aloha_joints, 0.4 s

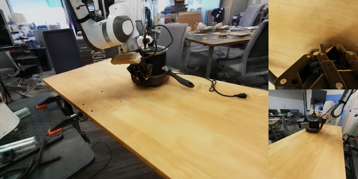R joints -17 30 6 -129 -40 172 9, 574 -72 47, 22 -10 -97, -27 95 -16, 28. Camera 148 -569 337, 53 72 -45, 78 -62 -9
[-0.299, 0.519, 0.107, -2.250, -0.693, 2.997, 0.160, 0.32]

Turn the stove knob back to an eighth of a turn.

[-0.835, 0.645, 0.607, -2.173, -0.317, 2.787, -0.302, 0.00]
